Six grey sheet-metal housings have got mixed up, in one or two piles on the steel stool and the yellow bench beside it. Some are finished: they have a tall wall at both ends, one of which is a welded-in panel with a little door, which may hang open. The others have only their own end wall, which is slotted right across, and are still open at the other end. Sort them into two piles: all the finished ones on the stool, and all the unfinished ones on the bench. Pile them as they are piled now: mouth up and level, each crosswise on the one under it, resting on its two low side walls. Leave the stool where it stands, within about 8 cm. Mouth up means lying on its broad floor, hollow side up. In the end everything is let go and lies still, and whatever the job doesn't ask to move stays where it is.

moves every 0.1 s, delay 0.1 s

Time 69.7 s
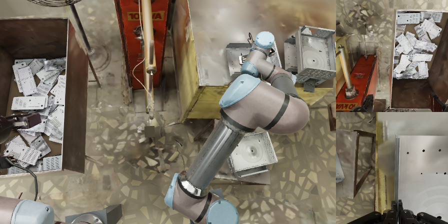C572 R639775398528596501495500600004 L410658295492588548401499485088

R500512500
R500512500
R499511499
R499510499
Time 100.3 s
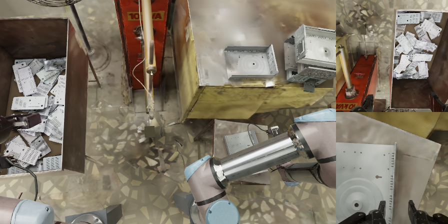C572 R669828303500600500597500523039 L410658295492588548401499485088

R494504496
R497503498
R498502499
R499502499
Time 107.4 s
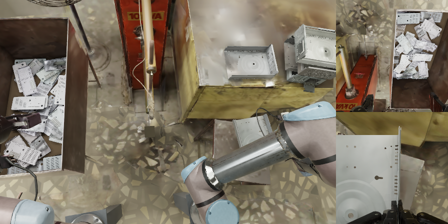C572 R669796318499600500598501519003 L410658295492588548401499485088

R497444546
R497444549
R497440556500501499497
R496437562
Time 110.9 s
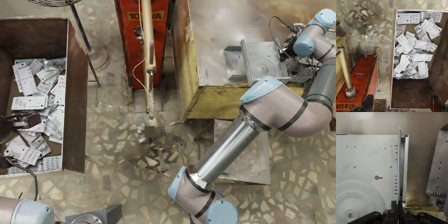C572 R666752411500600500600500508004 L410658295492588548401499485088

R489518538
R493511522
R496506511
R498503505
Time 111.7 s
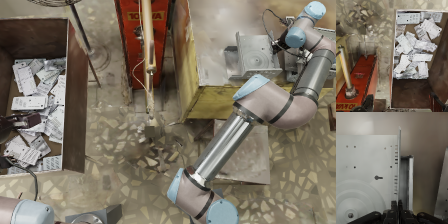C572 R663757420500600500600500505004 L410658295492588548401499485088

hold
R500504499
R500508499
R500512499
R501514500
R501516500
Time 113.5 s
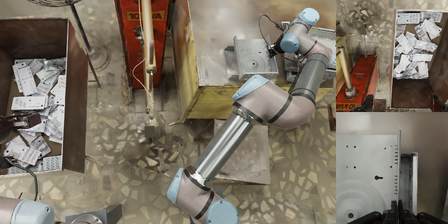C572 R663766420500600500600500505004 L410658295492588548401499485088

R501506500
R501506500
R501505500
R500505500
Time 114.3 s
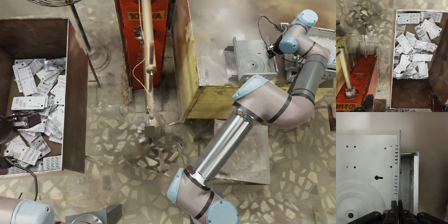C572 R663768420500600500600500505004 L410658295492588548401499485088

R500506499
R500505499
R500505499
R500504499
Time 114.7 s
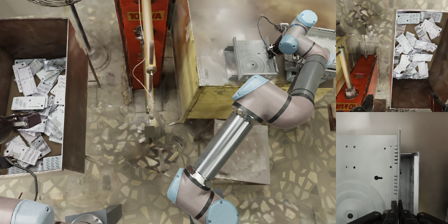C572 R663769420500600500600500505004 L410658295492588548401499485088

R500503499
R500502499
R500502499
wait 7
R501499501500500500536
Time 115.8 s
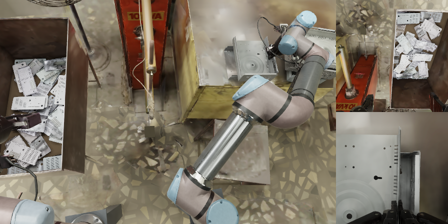C572 R663770420500600500600500505003 L410658295492588548401499485088

R500499501500500500536
R500499501500500500536
R500498501500500500536
R500484500500500500530
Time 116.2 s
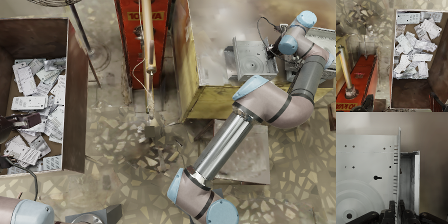C572 R663770420500600500600500505025 L410658295492588548401499485088

R500470500500500500514
R501450499500492500500
R503432499501484500500
R506421495501476500500
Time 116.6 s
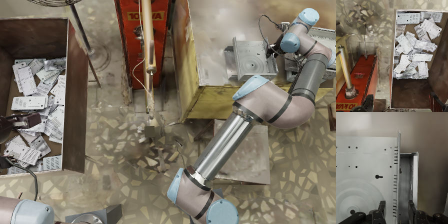C572 R663763420499600499600501508039 L410658295492588548401499485088

R510416492501471500500
R515415486501469500500
R520415482500467499500
R527419476500467499500
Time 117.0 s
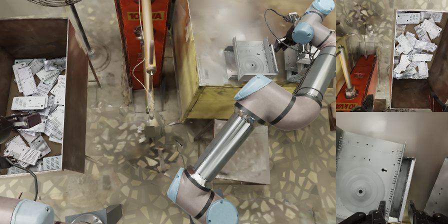C572 R666744418499600499595501532039 L410658295492588548401499485088

R532422471500467499500
R539428465500467500500
R543432461500467500500
R534450468500475500500
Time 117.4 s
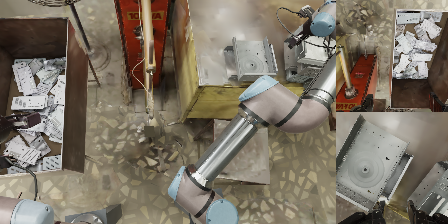C572 R674726411500600499582501557039 L410658295492588548401499485088

R524465477501483500500
R513479487501490500500
R507488493501495500500
R503493497
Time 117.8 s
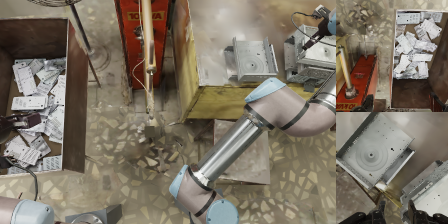C572 R680718406499600499573501568039 L410658295492588548401499485088

R502495499
R501497500
hold
hold
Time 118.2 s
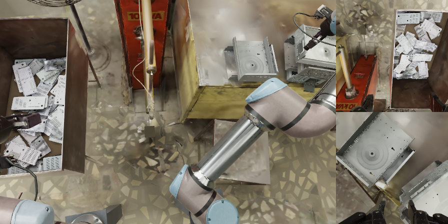C572 R680717405499600500573500569039 L410658295492588548401499485088

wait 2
R502502500500499499500
R509505500499494497500
R520510499499487495500
R532516497498479492500
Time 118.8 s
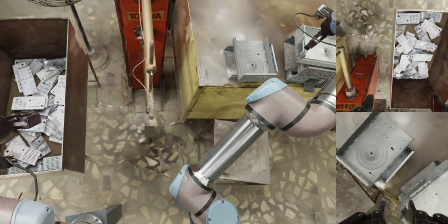C572 R681717405501600500571499570039 L410658295492588548401499485088

R544522496497472489500
R554526495496467487500
R559528493494463486500
R561529492492462486500
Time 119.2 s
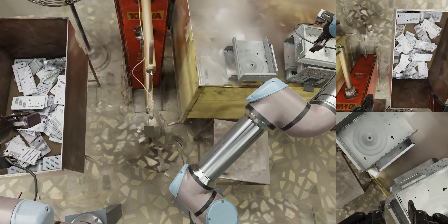C572 R692721405511599499552495585039 L410658295492588548401499485088

R560528491491463486500
R555525491491466487500
R547521491491471489500
R535517493493478492500
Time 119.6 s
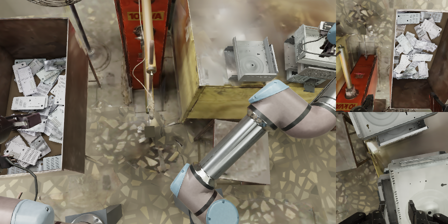C572 R706726403523597498524497597039 L410658295492588548401499485088

R523513494495486495500
R514510496497492497500
R507507498498496498500
R504506499
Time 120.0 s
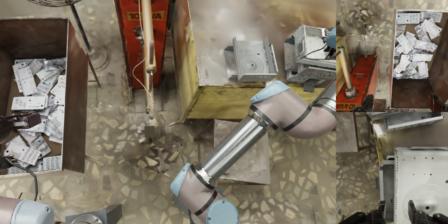C572 R711728402527596497513499599039 L410658295492588548401499485088

R502506499
R501505499
R500505499
R500504500
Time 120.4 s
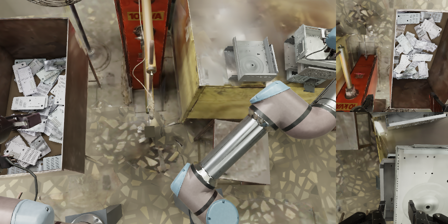C572 R712729401528596497512500599039 L410658295492588548401499485088

R499502500
hold
hold
hold
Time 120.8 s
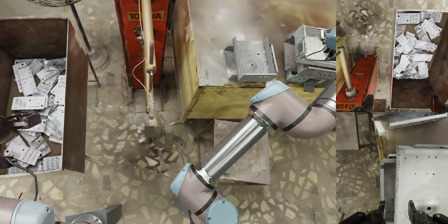C572 R712730401528596496512500599039 L410658295492588548401499485088

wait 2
R499504500
R499510500
R499512500500501500500
R499513500
R500513501
R500514500
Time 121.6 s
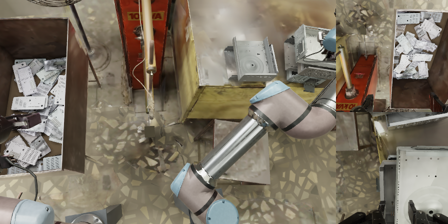C572 R711734401527596496512501599039 L410658295492588548401499485088

R500513500
R500514500
R501513500
R501511500
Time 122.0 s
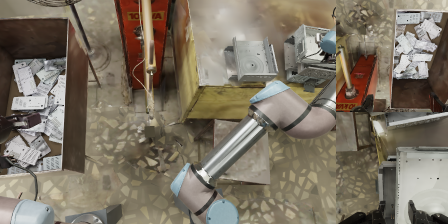C572 R711737401527596496513500599039 L410658295492588548401499485088

R501510500
R501510500
R500510500
R500510500
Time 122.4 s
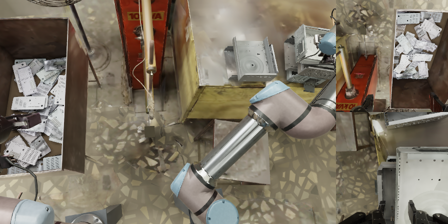C572 R711739401528596496513500599039 L410658295492588548401499485088

R500509500
R500508500
R501507499
R501507499
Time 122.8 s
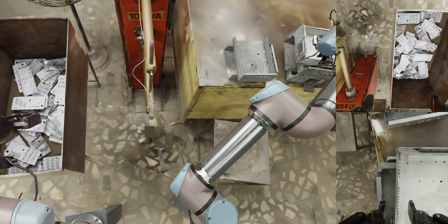C572 R711740402528596496513500599039 L410658295492588548401499485088

R501506499
R501506499
R501506499
R501506499
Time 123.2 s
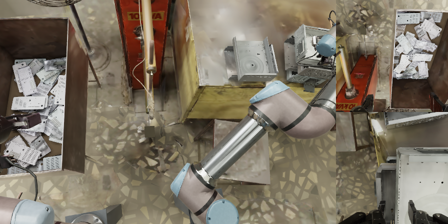C572 R711742402528596496513500599039 L410658295492588548401499485088

R501506499
R501506500
R501506500
R501506500
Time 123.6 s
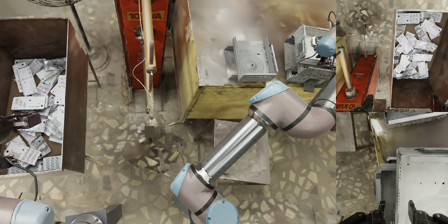C572 R711743402528596496513500599039 L410658295492588548401499485088

R501506499
R501505499
R501504499
R501502499
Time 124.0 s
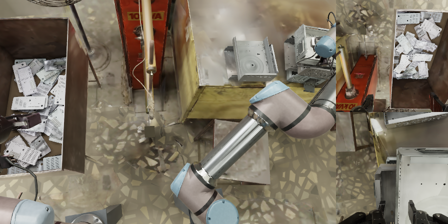C572 R711744402528596496513500599039 L410658295492588548401499485088

hold
hold
hold
R501501500500500500461
R500501500500500500461
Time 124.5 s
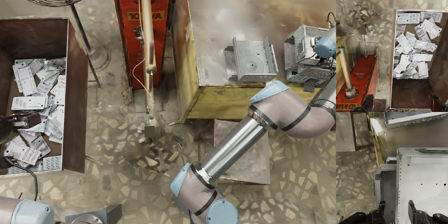C572 R711744402528596496513500599039 L410658295492588548401499485088

R500501500500500500461
hold
R500500500500500500469
R500500500500500500484
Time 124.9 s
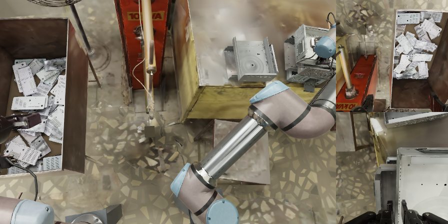C572 R711744402528596496513500599004 L410658295492588548401499485088

R500500500500500500495
R500500500500500500495
R500500500500500500495
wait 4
R500485500
R500470500
R500451488
R500435477
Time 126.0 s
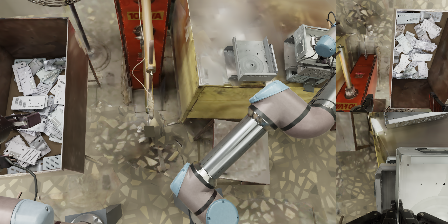C572 R711742401527596496513501599005 L410658295492588548401499485088

R499427459501494500495
R498426444501487500495
R498445452501488500495
R498447446501483500495
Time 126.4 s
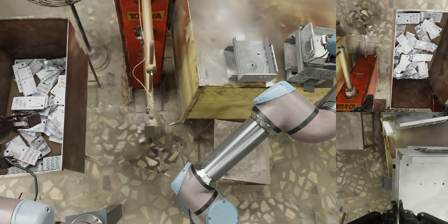C572 R711726391527596497507501600005 L410658295492588548401499485088

R497448441501481499495
R497444433501478499495
R497454446501482499495
R497452442501481499495
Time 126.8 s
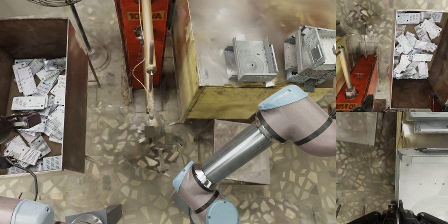C572 R711713375527596502489501599005 L410658295492588548401499485088

R497451439500480500495
R497447432500477500495
R498456445500482500495
R497454442501480499495
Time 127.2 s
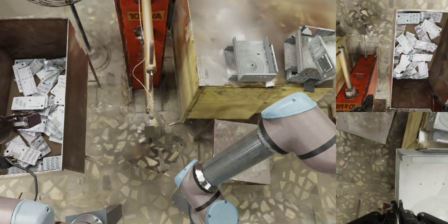C572 R710704362526596506475501597005 L410658295492588548401499485088

R497452438501479499495
R497447431501477499495
R497457445501482499495
R496455441501481500495
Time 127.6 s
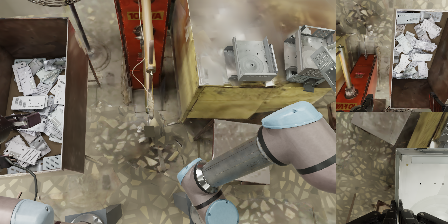C572 R710693347525596511458501591005 L410658295492588548401499485088

R496453438501480500495
R496448431501477500495
R497458445500482500495
R497469461500487499495
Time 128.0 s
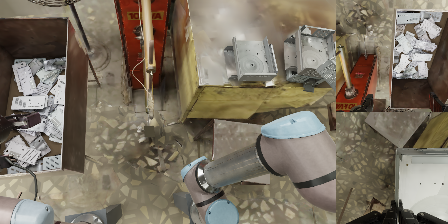C572 R710683333522596515444500583005 L410658295492588548401499485088

R497481478500492499495
R498489489501496499495
R498493495
R498495498
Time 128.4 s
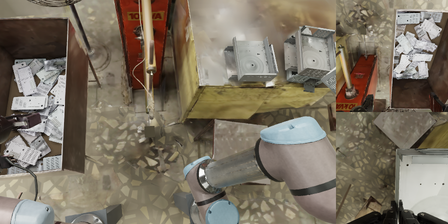C572 R709679327522596516439500579005 L410658295492588548401499485088

R499496500
R499497501
hold
hold
